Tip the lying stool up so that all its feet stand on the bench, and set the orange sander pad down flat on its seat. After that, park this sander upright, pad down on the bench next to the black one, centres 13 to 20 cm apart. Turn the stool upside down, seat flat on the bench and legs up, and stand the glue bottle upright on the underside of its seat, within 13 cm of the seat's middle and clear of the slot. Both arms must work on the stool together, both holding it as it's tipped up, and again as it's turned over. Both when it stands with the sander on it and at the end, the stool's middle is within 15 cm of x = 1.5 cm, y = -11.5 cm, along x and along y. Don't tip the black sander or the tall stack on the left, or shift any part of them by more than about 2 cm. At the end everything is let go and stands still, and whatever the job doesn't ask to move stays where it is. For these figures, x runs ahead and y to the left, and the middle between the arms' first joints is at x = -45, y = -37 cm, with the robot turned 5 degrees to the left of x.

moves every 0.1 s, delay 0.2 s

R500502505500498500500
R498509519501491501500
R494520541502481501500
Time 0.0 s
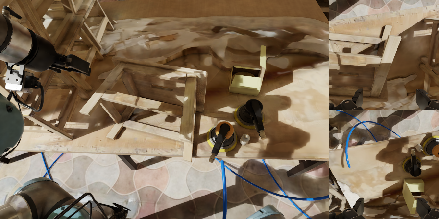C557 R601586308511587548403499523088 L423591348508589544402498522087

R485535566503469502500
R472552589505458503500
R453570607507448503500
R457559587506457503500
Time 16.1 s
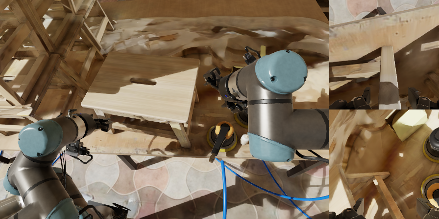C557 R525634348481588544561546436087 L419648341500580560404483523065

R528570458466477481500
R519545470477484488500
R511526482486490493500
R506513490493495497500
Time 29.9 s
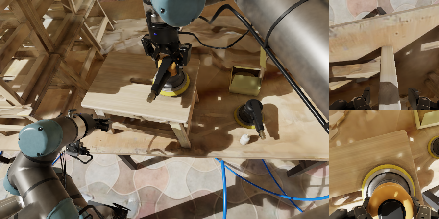C557 R489605358501600499589499454067 L419648341500580560404483523065

R557454489
R560453489
R567449488
R573445487
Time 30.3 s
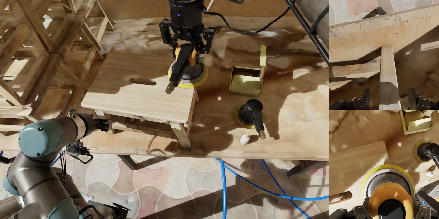C557 R504594355500600499589499454067 L419648341500580560404483523065

R557456489
R559456489
R562455488
R569451487
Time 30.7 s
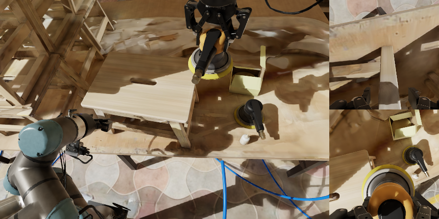C557 R519583353500600499589499454067 L419648341500580560404483523065

R575447486
R559458489
R553461489
R548465490
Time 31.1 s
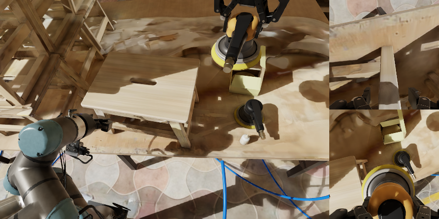C557 R535572350500600499589499454067 L419648341500580560404483523065

R536473493
R525481495
R515488497
R508493499
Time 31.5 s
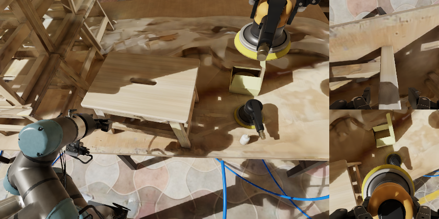C557 R547564348500600499589499454067 L419648341500580560404483523065

R504496499
R502497500
R501498500
R500498500
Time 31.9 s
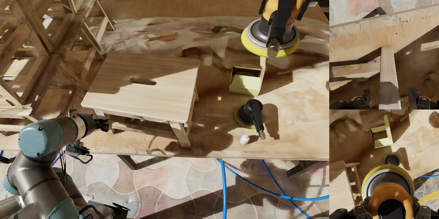C557 R549562347500600499589499454067 L419648341500580560404483523065

R500498500
R503501502
R509511509501499500490
R520528518501497500490
R533548528501495500490
R546570535501494500490
R559591537501492500490
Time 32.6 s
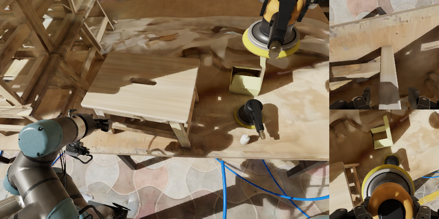C557 R551565349500600499589499455067 L419648341500580560404483523065

R570610535501491500490
R557589525501493500490
R562601517501492500490
R565612508500491500490
